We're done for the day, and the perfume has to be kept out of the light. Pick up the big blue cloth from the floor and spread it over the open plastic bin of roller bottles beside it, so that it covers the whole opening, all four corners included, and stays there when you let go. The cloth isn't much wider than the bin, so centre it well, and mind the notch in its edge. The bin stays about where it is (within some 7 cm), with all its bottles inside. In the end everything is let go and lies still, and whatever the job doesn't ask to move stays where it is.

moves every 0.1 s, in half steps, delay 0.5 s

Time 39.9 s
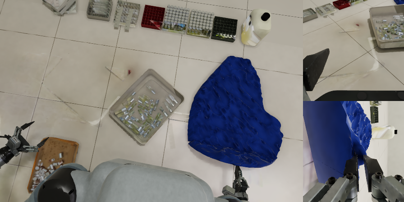C578 R603775234513545588514411543010e610655145 L374759275564540566571502430102e380677175

R515402591503524493492e470520472
R514400595503520495492e474532475
R516398597505518497492
R515400599504510499492
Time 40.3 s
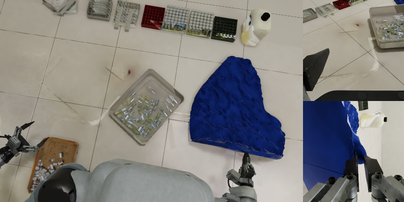C578 R608758250528544586515410541009e610647145 L374759275564540566571502430102e380677175

R514402597502506500492
R519396598504502501492e455622489
R519394600505498503492
R517394603504494501492
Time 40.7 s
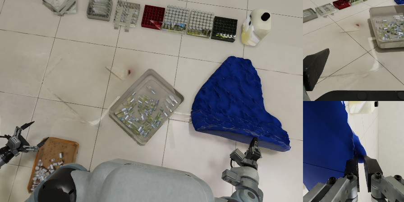C578 R613741266543544579518410540009e606652142 L374759275564540566571502430102e380677175

R519398600504494501492e540604586
R521398600504496501492e545602607
R525400599504498501493
R520412586504496501493
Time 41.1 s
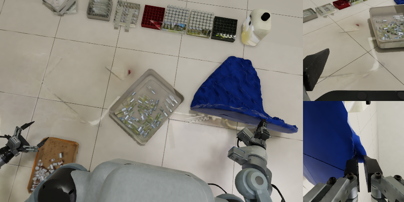C578 R616726284545547576521412542009e600671140 L374759275564540566571502430102e380677175

R519428572
R515450550500500500493e527526580
R513460540e518522566
R505474523
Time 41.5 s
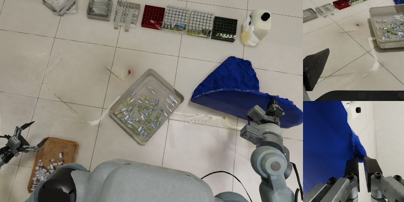C578 R618709302541549577523413543008e609688157 L374759275564540566571502430102e380677175

R504488509
hold
R502496500
R502496500
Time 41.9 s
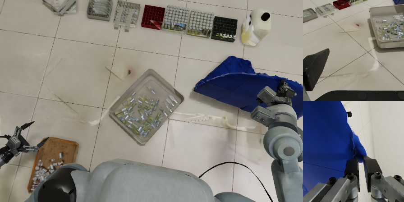C578 R621697315539549578523413544008e617693175 L374759275564540566571502430102e380677175

R502496502
hold
hold
hold
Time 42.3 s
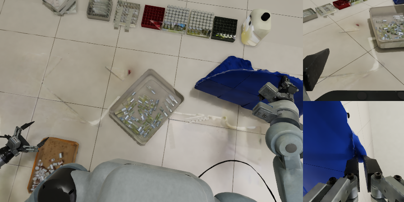C578 R621695317539549578523413543008e619694179 L374759275564540566571502430102e380677175

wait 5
R500492510498494502493
R501482522497492505493
R504464540493488508493e519500561
R503454554492484510493e529490578
R505440571492480512493
R505434581488476513493
R503434581485478515493
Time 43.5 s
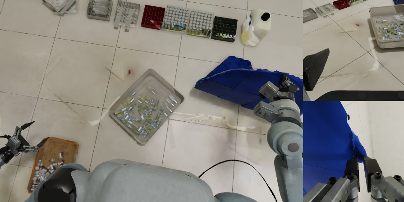C578 R621694318536550579523413544008e620693181 L374759275564540566571502430102e380677175

R502438577485482515493
R492448567481486516493e517436611
R481454563477488519494e503446622
R475462554475494517494
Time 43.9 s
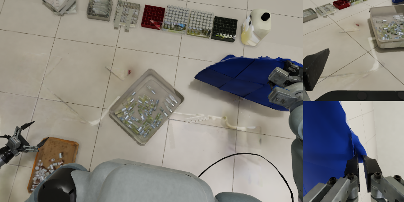C578 R620685330521557579522418553008e626688196 L374759275564540566571502430102e380677175

R468468550473496518494
R459480539469500519500e503374561
R500500500500500500500
R500500500500500500500
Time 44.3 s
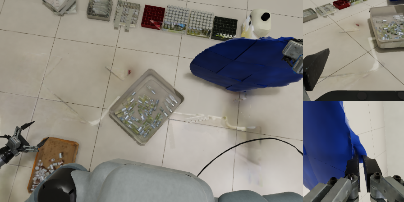C578 R617675344504569572523429567007e632673216 L374759275564540566571502430102e380677175

R488510492490498502500
R474498512495496505500
R502506498
R499506496e494522511
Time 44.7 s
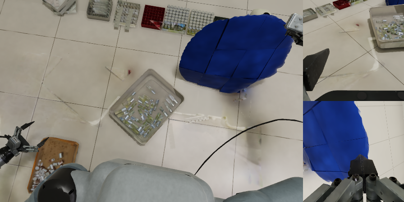C578 R611669352494578562528442577000e632658233 L374759275564540566571502430102e380677175

R497504496e495522513
R490506500
R498504498
hold
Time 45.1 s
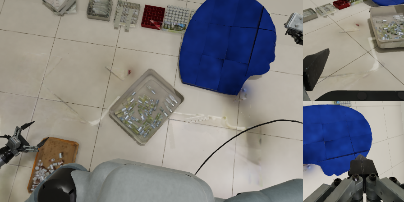C578 R610669352493579561528443577000e632656232 L374759275564540566571502430102e380677175

hold
hold
hold
hold
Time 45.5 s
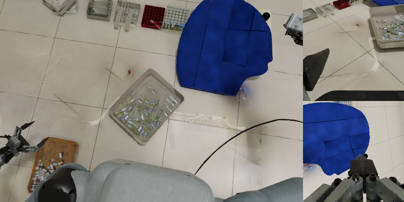C578 R610670352492580560528444578000e632658233 L374759275564540566571502430102e380677175

hold
hold
R496528491502498500540
R494556483504498499540
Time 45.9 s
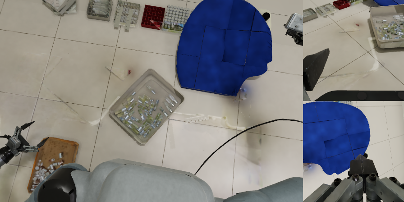C578 R610670352493580560528444578000e632659233 L374759275564540566571502430102e380677175

R492574473504498497540
R488572474504496497533e515500427
R486572472504496499521e513492428
R494554479502496498511
R489558478502496498500
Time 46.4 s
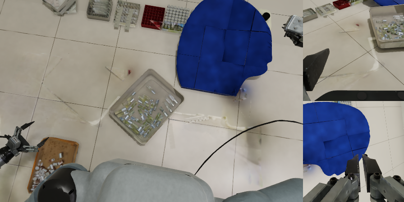C578 R610673351492579561528443577017e632660230 L374759275564540566571502430102e380677175

R490560480506496499500
R490576471
R490550480502498500500
R490550480502496500500
